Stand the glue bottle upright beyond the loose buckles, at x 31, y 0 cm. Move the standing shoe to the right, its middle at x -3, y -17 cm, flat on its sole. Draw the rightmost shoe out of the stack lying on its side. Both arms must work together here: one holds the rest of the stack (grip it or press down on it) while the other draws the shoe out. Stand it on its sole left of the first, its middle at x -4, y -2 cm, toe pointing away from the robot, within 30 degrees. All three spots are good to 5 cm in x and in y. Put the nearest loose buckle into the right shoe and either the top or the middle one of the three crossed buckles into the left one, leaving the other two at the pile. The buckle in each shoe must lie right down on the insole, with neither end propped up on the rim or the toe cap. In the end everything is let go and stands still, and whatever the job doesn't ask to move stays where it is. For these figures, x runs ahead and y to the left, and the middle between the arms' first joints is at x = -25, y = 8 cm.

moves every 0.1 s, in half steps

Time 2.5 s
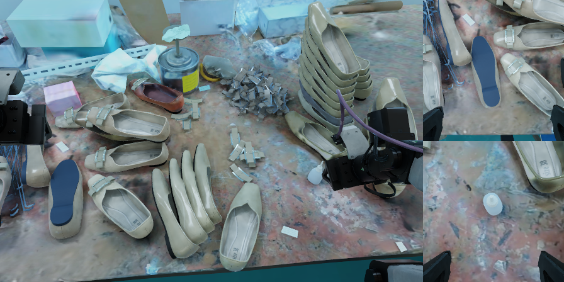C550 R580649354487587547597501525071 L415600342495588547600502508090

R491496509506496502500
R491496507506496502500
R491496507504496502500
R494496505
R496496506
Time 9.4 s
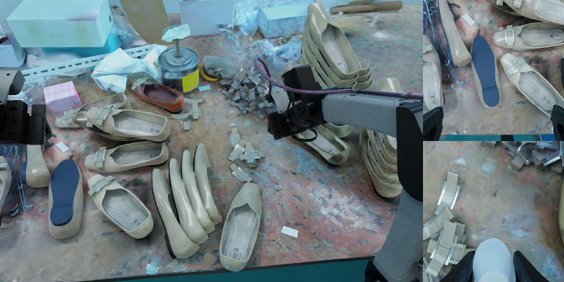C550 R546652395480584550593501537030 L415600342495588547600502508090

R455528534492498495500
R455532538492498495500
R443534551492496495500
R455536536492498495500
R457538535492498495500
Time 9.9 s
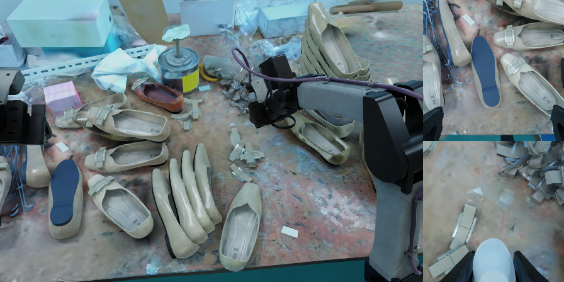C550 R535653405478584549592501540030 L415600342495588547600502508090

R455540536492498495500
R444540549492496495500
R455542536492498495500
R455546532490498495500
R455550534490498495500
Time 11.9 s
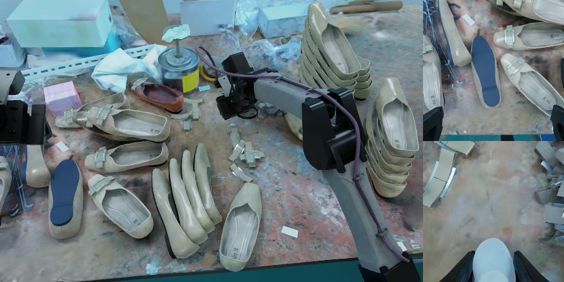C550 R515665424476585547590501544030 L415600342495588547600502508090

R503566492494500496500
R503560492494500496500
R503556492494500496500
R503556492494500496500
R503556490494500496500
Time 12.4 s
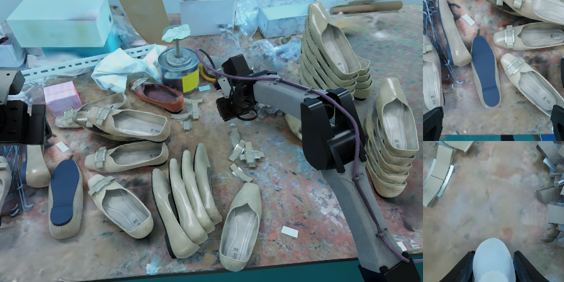C550 R515667424476585547590501544030 L415600342495588547600502508090

R503552490494500496500
R502534494
R500510500
hold
hold
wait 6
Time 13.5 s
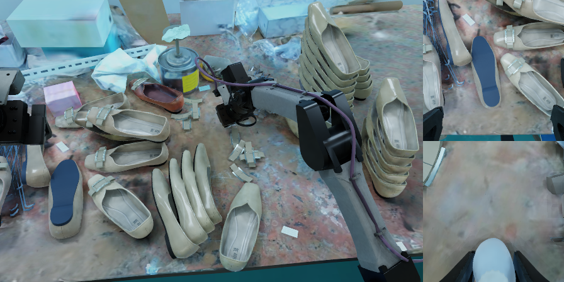C550 R515672423477586545590500544030 L415600342495588547600502508090

R502502498498500500527
R502502498498500500527
R502500498498500500516
R500498500
hold
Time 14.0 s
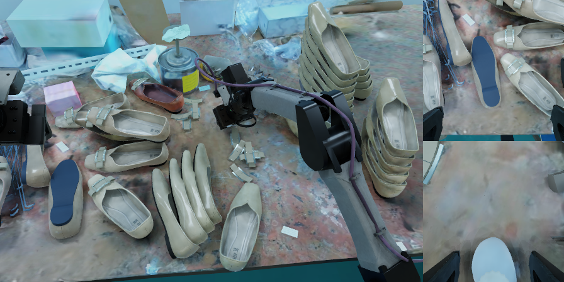C550 R515673422478587545590500544056 L415600342495588547600502508090

hold
R505476490
R510454481
R519418461
R522372450506500502500
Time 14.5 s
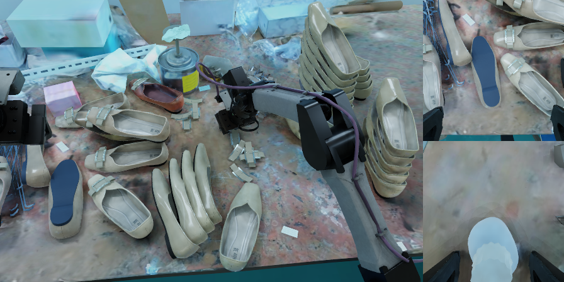C550 R518674417480589540590500544056 L415600342495588547600502508090

R517360439505506506500
R507366436507512509500
R504394428503516508500
R503434444499514506500
R505452438498518506500
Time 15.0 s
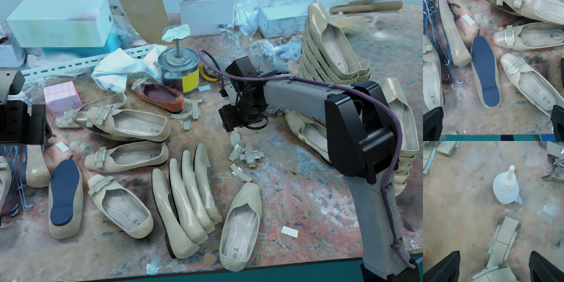C550 R519659404480589540592503539056 L415600342495588547600502508090

R510452435498522506500
R511444419495524508500
R501434444501520508500
R503432444503520510500
R509444437501524508500
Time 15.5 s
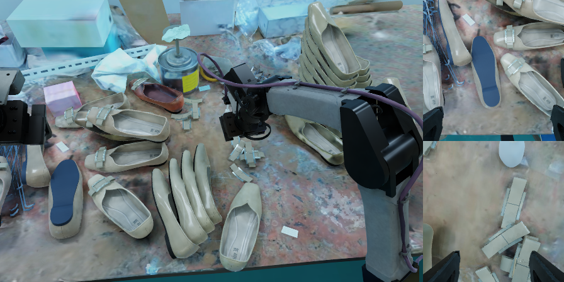C550 R520655390483591537596506529056 L415600342495588547600502508090

R515454417495526508500
R509454439499520506500
R509454439499520508500
R516460433499524508500
R519464415496526506500
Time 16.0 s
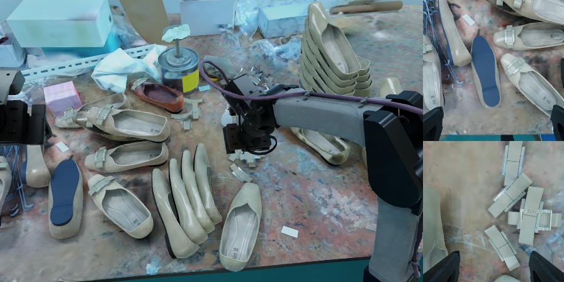C550 R522653376486593534598508517056 L415600342495588547600502508090

R513464435498522506500
R513464437498522506495
R520472431498526506495
R525478414494528505500
R520474433498522506500
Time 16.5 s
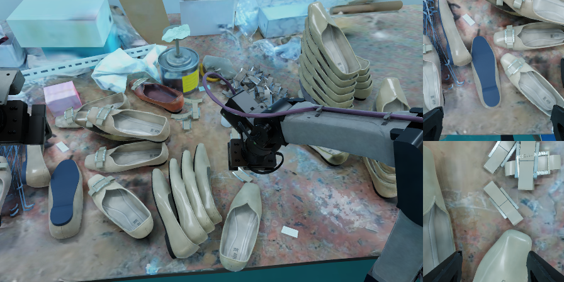C550 R523651360489595530599510504052 L415600342495588547600502508090

R519476437498524506500
R522480434498526506500
R527486416494528505500
R522484434496522506500
R523482436498524506495
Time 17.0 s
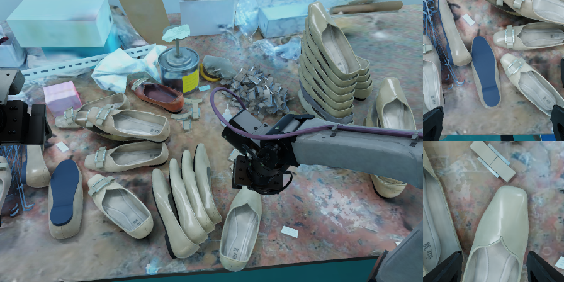C550 R525651347490596526599512492051 L415600342495588547600502508090

R522486432496524506495
R525490414494526505495
R523488436496522504500
R525488442496524504495
R523490446496522504500
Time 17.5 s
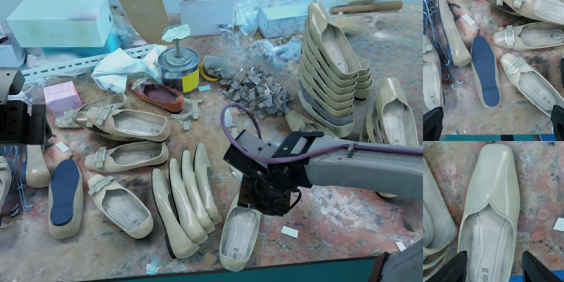C550 R528652333491597523597514480043 L415600342495588547600502508090

R523492442496520504500
R522490448498518504500
R521490460498518502500
R521490468498516502500
R518492473500512502500
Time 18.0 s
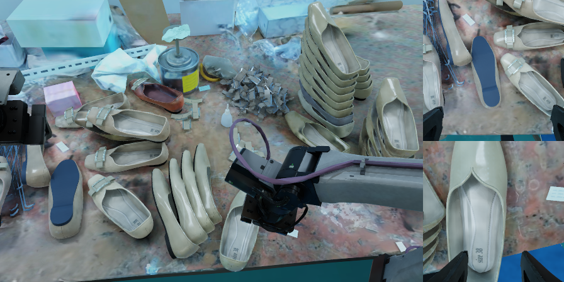C550 R529652324492598520595514471042 L415600342495588547600502508090

R520492476500510502500
R518490477500508502500
R516490479500508500500
R516490479500508500500
R516492481500506500500
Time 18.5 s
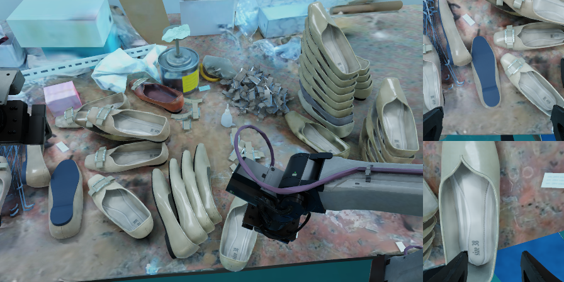C550 R530652321492598519594514468042 L415600342495588547600502508090

R517490487
R517490493
R514490495
R514490495
R514490495
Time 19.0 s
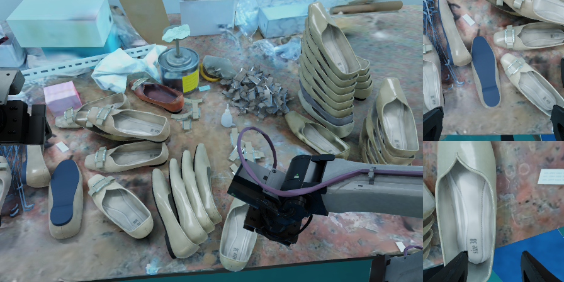C550 R530652320492598519593514466042 L415600342495588547600502508090

R510490497
R508496499
R504500500
R504502502
hold
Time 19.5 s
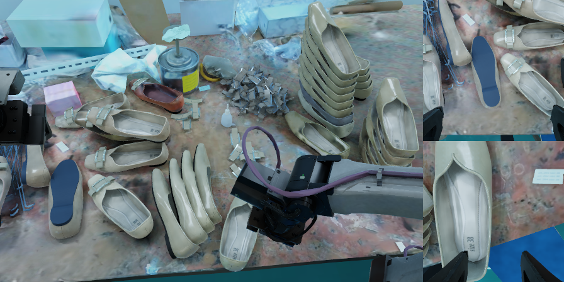C550 R532651319492598520593514466042 L415600342495588547600502508090

hold
hold
hold
R494518503
R487536507
R481560510500498502493
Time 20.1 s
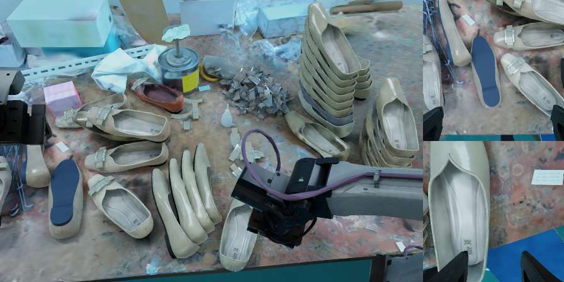C550 R532654319493598520593513466041 L415600342495588547600502508090

R473576514502498502493
R470572518502498504495
R466558519503498506500
R468546521503498508500
R472542520503498508500
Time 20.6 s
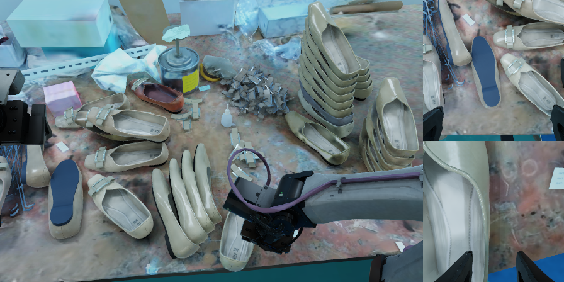C550 R530666320494598519593512466035 L415600342495588547600502508090

R481532514501498506500
R485518513
R487508509
R489506507
R494506505
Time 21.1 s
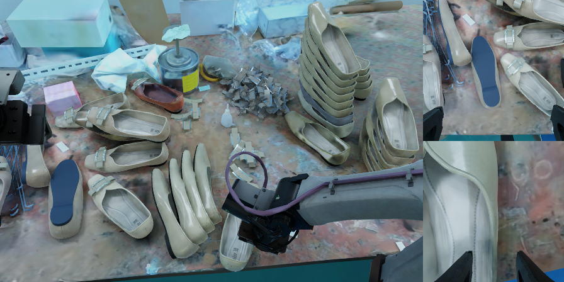C550 R528669322492598520593515467035 L415600342495588547600502508090

R496508504
R496506504500498500466
R496504502500498500466
R496502500500500500487
hold
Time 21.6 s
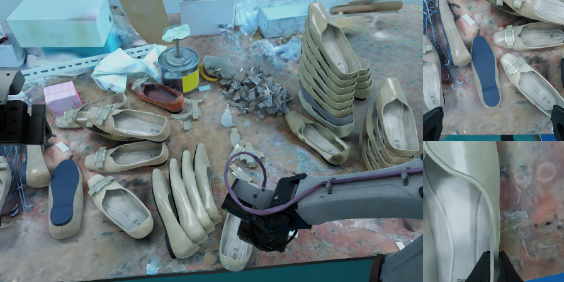C550 R528669322492598520593515467006 L415600342495588547600502508090

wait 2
R504482498
R512464497
R518448496
R522432496
R510440501
R500454504501500506496
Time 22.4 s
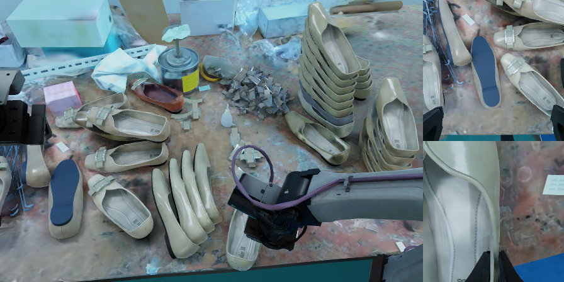C550 R532664321494598520594513467006 L415600342495588547600502508090

R498472502
R496476502
R494476503
R492476505501500506496
R490478505503500506496
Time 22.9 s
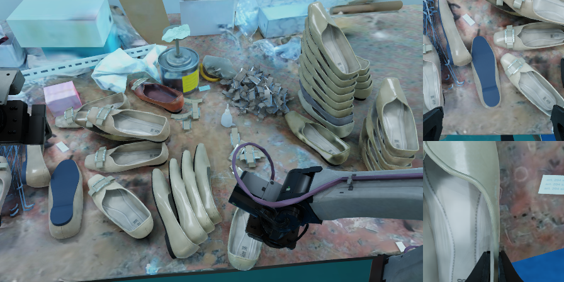C550 R532662321494598519594512467006 L415600342495588547600502508090

R492482503503500506496
R496492502
hold
hold
hold
R520502504500496500496
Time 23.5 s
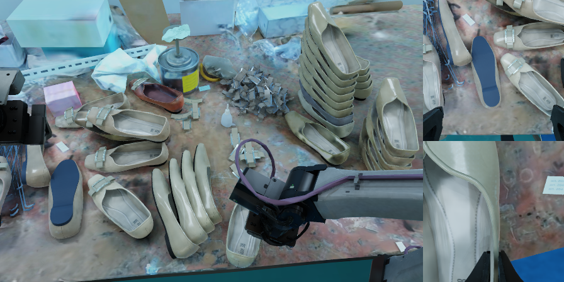C550 R531661322491598520594515468006 L415600342495588547600502508090

R541502509500492500496
R569502516500486500496
R587508515498480498496
R584512509498476496496
R582514507497470494496
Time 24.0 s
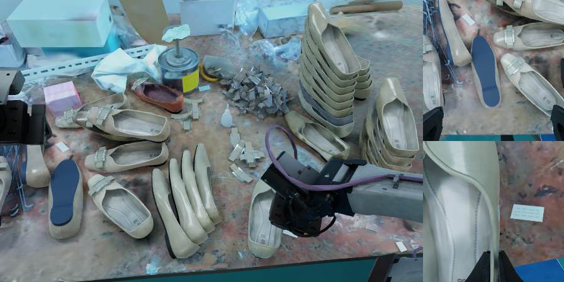C550 R544659327489597521594517472006 L415600342495588547600502508090

R582514505496468496496
R586514507496466496496
R586514503494464496496
R582516503494462498496
R578516501494460498496
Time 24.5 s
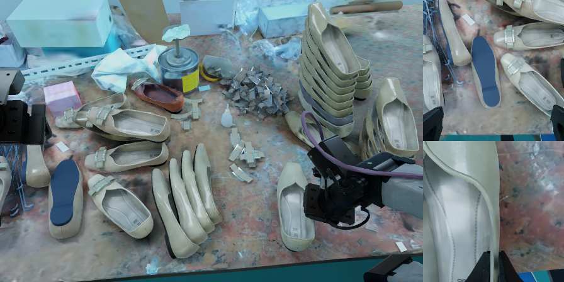C550 R563659332488597520597516482006 L415600342495588547600502508090

R572520498494458499496
R558520497494458501496
R543520494494462501496
R523532490494468503496
R509540489494474505496
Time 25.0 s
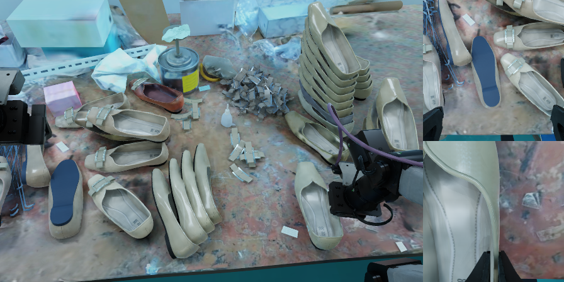C550 R576660334487598517599514496006 L415600342495588547600502508090

R503544488496482506496
R499534494498488506496
R492528497499492508496
R490528499499494508496
R488532495497496508496
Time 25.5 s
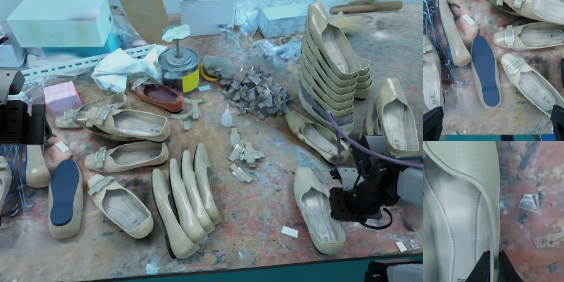C550 R577665333486598516599513501006 L415600342495588547600502508090

R489534493497498508496
R490532495497498508496
R490528495497498508496
R490522495498498506496
R490516495498498506496
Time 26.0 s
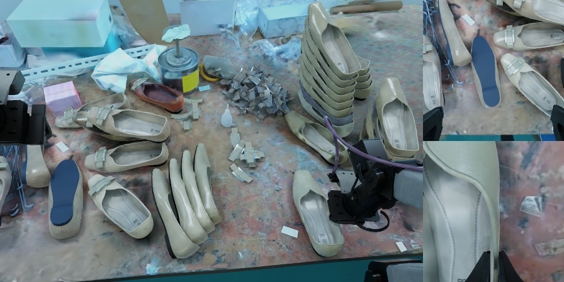C550 R577667333486598516599514502006 L415600342495588547600502508090

R489514493498498506496
R491516491496498506496
R491516491496500506496
R493512491496500506496
R493506493
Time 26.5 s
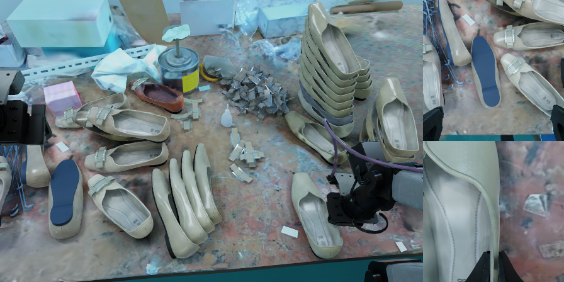C550 R576669333485598515599515502006 L415600342495588547600502508090

R494502498
R496502498
hold
hold
R500502498500500500524
R500502498500500500524
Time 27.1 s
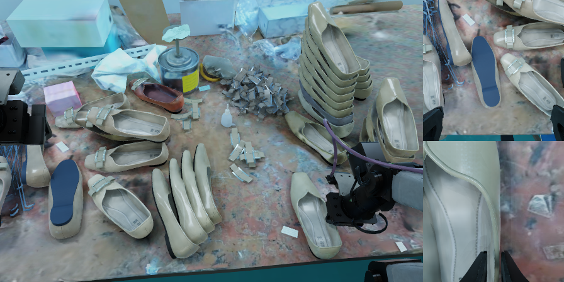C550 R576669333483597515599517502019 L415600342495588547600502508090

R500502498500500500517
R504500496
R504500496
R504500496
R507478493 L520510504498502498494
R511454489 L540522507494504496494
R501434492500500504500 L563534509491504493485
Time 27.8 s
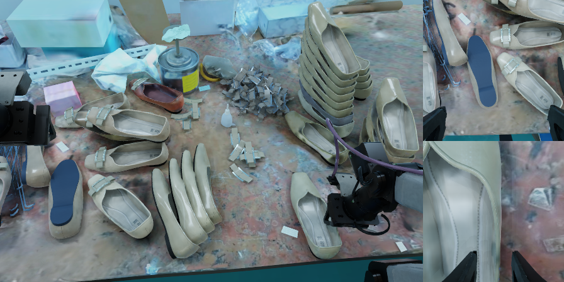C550 R576667331483597515598517501028 L418602343497589545600500505082

R490420501499498508500 L573540512489504491488
R480424500497496512500 L569542512489500491494
R460438501494496520500 L567544516489498491487
R442452503494496528500 L569548516489498491487
R429456510495496534500 L573548518489498489493
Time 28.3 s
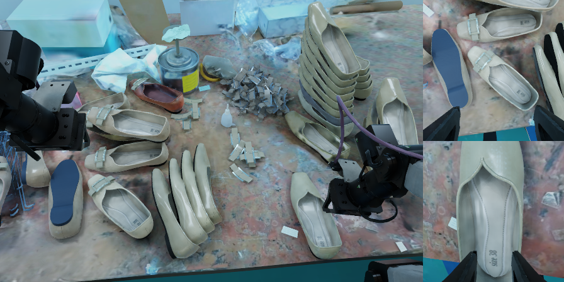C550 R571655333473595515596527503028 L435610344506592538600494498061

R441466511496498528500 L549536514493496493500
R438466517498498528500 L551534516491496493487
R432466522497498530500 L557536515491498491487
R421462530499498534500 L573546516489500491493
R437464531501500530500 L555538511491500493500
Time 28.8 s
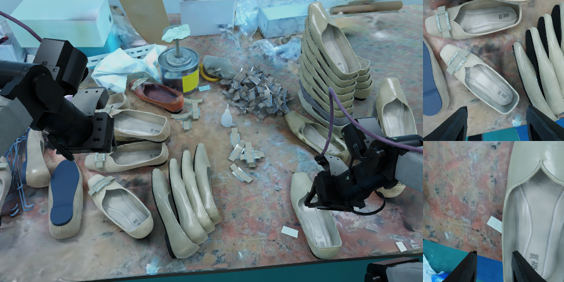C550 R559652335458590510591542504028 L447617347512594532599489495049

R437466535505500531500 L555540513489500491484
R433470536505500533500 L561540513489500489485
R421470537505498537500 L575550512485504487492
R435472535505500531500 L564542505487504489500
R439474535507502533500 L562542505489502489487
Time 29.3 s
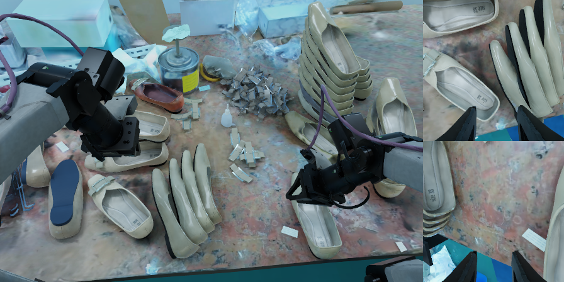C550 R549650338443582509582557503028 L459624349517595526598484493031

R441476535507502535500 L566544506489500489487
R435484533505502539500 L578554507489502489493
R448490524503500530500 L562546505489502491500
R444492523503500532500 L558550505489502491487
R435490529505500537500 L560550503489502491487
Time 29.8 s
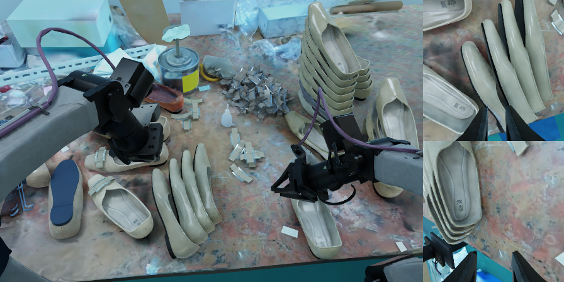C550 R540650342430571511571570502028 L470631351522595520597479491011

R431494528505500539500 L566558502487502491494
R421496533506502547506 L566558498487504491493
R416490539508502549506 L554550499489502491493
R427484538510502545500 L538536499491502491500
R432474540513502541500 L524522498493500493500
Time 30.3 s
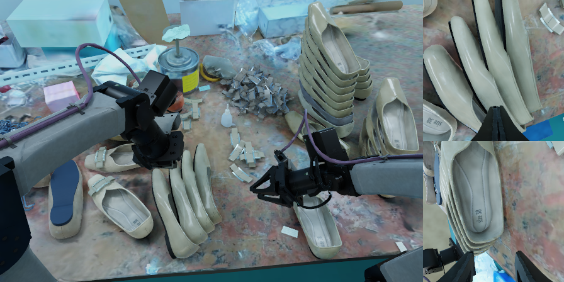C550 R528655345417555511555583497033 L480639352527595515596474490000

R441468539515502539500 L512516495494500496500
R445472534515500535500 L509512493
R453476528514500529500 L507514491
R460474525514500525500 L505512488494500499500
R466472523512500523500 L503514488494500501500
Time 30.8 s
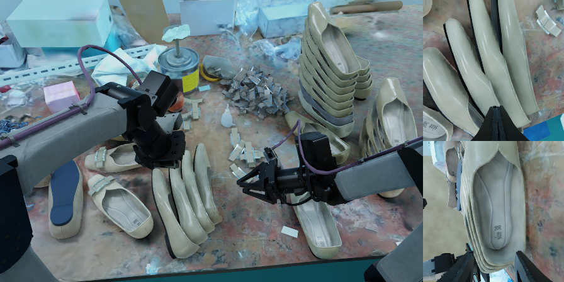C550 R520655349410542514542591499033 L481640352529595515596473490000

R470476518510500521500 L503512490494500501500
R473482514508500519500 L502508494
R473484512509498517500 L500506496
R477484512509498515500 L498502496
R483482511511498513500 L498500496
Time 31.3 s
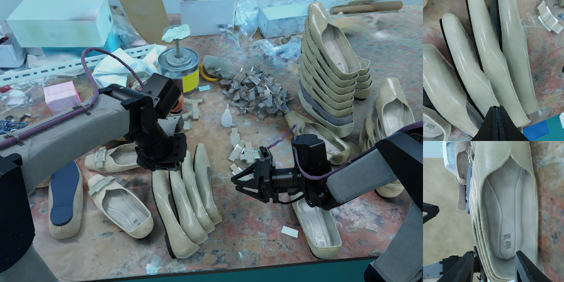C550 R516655350407535515535594499033 L482641352529595513596473490000

R487482509509498511500 L498500496
R490484505509498509500
R492488503507498507500
R492492501508498505500
R492492501506498502500
